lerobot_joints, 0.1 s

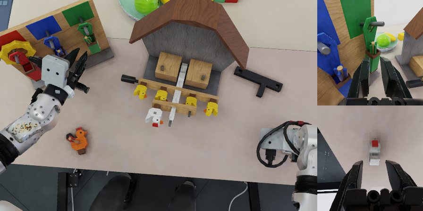R joints -42 -84 39 27 -10 -8 78, 241 -386 53, -2 -22 -98, 100 -9 -1, 36. L joints -82 81 -91 -10 -92 -12 17, 409 151 172, 93 -30 -19, -31 -95 -3, 16. Camera 141 -49 820, 24 2 -97, 7 -100 0
{"right_j1.pos": -42.0, "right_j2.pos": -84.4, "right_j3.pos": 38.9, "right_j4.pos": 26.6, "right_j5.pos": -10.3, "right_j6.pos": -7.6, "right_j7.pos": 78.3, "right_grip.pos": 44, "left_j1.pos": -82.2, "left_j2.pos": 80.9, "left_j3.pos": -90.8, "left_j4.pos": -9.7, "left_j5.pos": -92.2, "left_j6.pos": -12.4, "left_j7.pos": 16.9, "left_grip.pos": 20}

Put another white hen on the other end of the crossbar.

{"right_j1.pos": -42.5, "right_j2.pos": -84.2, "right_j3.pos": 39.3, "right_j4.pos": 28.0, "right_j5.pos": -11.3, "right_j6.pos": -7.6, "right_j7.pos": 78.4, "right_grip.pos": 45, "left_j1.pos": -82.2, "left_j2.pos": 80.9, "left_j3.pos": -90.8, "left_j4.pos": -9.7, "left_j5.pos": -92.2, "left_j6.pos": -12.4, "left_j7.pos": 16.9, "left_grip.pos": 20}
